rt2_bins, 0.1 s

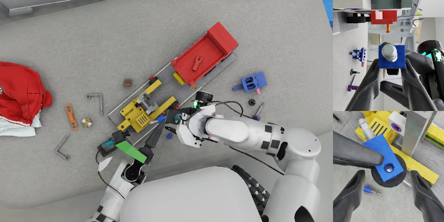R 259 -22 118, 32 62 -72, 89 -46 0, 40. L 254 6 115, 72 -69 -1, -1 -2 100, 19. Camera 204 9 1023, 9 -3 -100, -22 -97 1

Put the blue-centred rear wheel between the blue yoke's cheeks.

0 127 127 130 128 128 128 0 128 128 128 128 128 128 255
